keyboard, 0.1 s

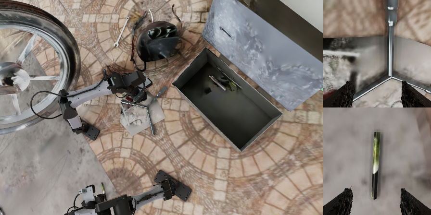R -640 1179 -255, -14 96 26, 95 5 32, 51. L -386 1135 288, 17 98 -5, 66 -15 -73, 51. Camera 1215, -24 95 18, 97 24 0

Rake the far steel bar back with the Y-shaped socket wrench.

R> x1 L> a10 w4 k1 e3 l4
